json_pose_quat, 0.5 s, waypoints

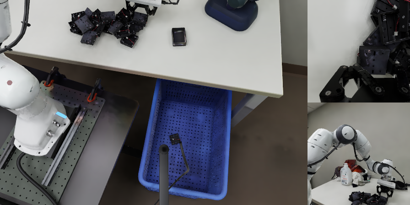R 548 -194 34, -15 12 -98, -20 97 15, 59. Camera -152 -481 831, 37 12 -92, 30 -95 0
{"arm": {"position": [0.548, -0.194, 0.034], "rotation": [0.069, 0.103, -0.990, -0.067], "gripper": 0.059}}

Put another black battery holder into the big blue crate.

{"arm": {"position": [0.551, -0.195, 0.100], "rotation": [0.069, 0.097, -0.991, -0.065], "gripper": 0.019}}
